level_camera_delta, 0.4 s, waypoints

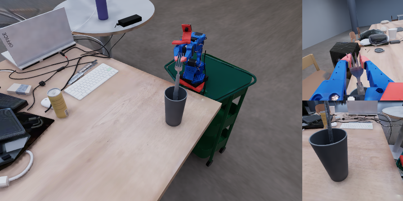R 98 427 647, -39 -8 -92, -92 14 37, 22. Camera 724, 0 69 72, 100 1 0

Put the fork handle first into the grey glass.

R500577500498500500478
